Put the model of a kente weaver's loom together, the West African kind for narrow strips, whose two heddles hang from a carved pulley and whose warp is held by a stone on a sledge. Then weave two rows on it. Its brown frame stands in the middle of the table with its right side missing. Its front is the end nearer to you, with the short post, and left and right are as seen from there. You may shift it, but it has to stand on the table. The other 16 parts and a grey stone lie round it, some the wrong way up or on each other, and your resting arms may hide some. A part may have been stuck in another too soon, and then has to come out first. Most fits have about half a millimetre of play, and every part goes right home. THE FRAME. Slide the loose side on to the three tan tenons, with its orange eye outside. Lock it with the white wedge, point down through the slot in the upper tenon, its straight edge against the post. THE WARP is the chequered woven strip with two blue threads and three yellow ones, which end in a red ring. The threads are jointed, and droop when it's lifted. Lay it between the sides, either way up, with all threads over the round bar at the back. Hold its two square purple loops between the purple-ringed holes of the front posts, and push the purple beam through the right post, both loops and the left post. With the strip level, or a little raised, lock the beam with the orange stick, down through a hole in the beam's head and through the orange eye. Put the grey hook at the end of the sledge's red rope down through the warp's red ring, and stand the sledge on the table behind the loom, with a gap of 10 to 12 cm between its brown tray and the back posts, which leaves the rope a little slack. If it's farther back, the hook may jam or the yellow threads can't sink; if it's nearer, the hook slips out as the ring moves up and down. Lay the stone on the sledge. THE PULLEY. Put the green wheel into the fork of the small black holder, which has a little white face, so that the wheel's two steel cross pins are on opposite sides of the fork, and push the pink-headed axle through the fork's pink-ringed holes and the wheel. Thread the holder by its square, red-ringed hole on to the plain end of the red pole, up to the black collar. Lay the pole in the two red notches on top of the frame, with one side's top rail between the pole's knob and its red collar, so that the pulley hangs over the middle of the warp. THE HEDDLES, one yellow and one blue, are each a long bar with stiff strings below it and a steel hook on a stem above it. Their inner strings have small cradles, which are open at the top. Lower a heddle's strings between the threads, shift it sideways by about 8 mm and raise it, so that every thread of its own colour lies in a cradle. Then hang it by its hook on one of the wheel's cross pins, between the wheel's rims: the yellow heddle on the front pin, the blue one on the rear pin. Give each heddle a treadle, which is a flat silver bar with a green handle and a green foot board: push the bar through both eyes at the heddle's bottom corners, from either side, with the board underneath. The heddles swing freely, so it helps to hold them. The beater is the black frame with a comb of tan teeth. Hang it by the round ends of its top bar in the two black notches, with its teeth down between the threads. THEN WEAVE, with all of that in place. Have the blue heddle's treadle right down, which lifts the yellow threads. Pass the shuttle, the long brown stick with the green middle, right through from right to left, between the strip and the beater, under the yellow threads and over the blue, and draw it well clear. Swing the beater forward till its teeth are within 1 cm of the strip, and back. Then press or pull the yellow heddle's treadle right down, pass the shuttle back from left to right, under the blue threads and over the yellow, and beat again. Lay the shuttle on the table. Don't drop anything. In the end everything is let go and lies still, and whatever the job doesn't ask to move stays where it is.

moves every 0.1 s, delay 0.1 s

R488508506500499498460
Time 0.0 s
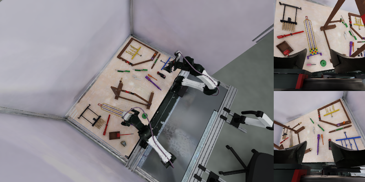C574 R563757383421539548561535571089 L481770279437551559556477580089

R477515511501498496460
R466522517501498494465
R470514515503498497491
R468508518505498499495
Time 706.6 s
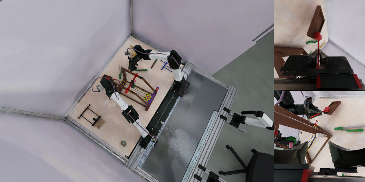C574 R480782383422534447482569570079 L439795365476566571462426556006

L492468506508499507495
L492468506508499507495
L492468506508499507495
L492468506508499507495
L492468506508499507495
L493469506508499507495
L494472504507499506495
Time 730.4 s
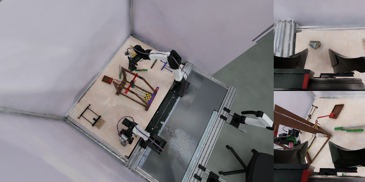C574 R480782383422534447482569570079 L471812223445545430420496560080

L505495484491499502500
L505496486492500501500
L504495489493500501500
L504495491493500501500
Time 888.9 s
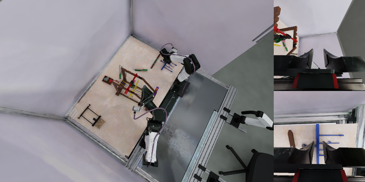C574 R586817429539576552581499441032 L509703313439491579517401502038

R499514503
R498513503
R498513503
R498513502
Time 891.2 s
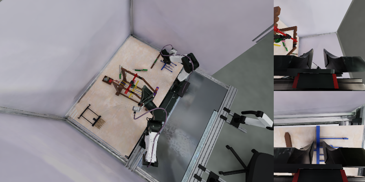C574 R586822431538575553581500442032 L509703313439491579517401502038

R498503498
R498503498
R498503498
R498503498
R498503498
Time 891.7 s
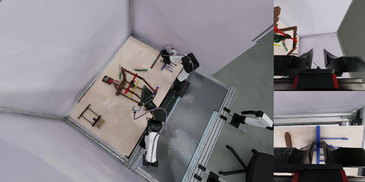C574 R586822431538575554582500442032 L509703313439491579517401502038

R498503498
R498503497
R498503497
R498503498
R498503497
R498503498
R498503497499500502468
R498503497499500502468
R497501497499500502480
R498501496499501502489
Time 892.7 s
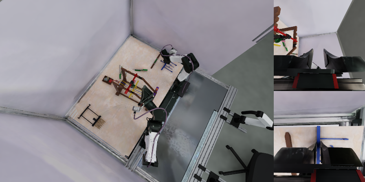C574 R586822431538575554582500443011 L509703313439491579517401502038

R498501496499500502488
R498501496499500502488
R498501496
R498501496
R498501496
R498501496
R498501496
R499501497
R499501497
R499501497
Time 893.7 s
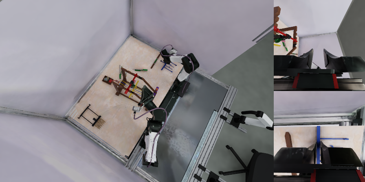C574 R586822430537575554582500443012 L509703313439491579517401502038

R499501497
R499501498
R499501498
R499501498
R499501498
R499501498
R499501498
R500501498
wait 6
R498487497
R496474494
R494461493
R492449498
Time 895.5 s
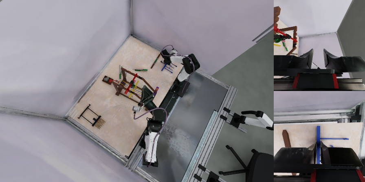C574 R587821427536579550581499442012 L509703313439491579517401502038

R487442500506498502490
R486441495507497504490
R483441487507496508490
R478438483508494512490
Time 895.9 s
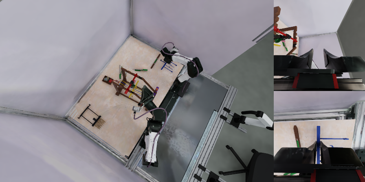C574 R582807424531580551582505442012 L509703313439491579517401502038

R473435480509494516490
R471433478509493518490
R470431477509493519490
R470431477509494520490
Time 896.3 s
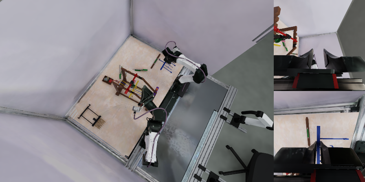C574 R574790415512581557582524449012 L509703313439491579517401502038

R471429477509494521490
R471428477509495521490
R472426478510495521490
R473425478510495521490
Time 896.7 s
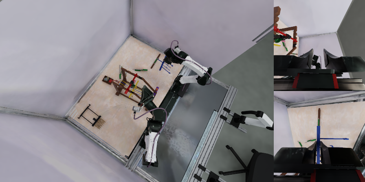C574 R564772405490579561579544456012 L509703313439491579517401502038

R474425479510496522490
R476424481511497522490
R476423482512498523490
R476422484513500523490
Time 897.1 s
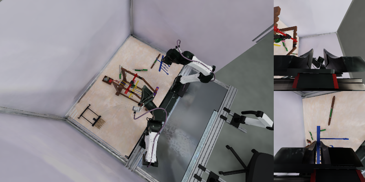C574 R555752394467572560571561465012 L509703313439491579517401502038

R474422486513501523490
R471422488512502524490
R468423489512503525490
R465425489512503526490
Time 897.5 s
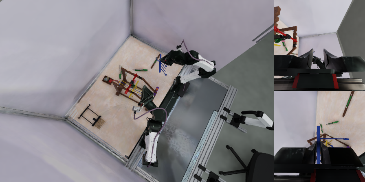C574 R547733384447560560558577474012 L509703313439491579517401502038

R460428489512503527490
R456428490512503529490
R455431492511503530490
R455436493510503530490
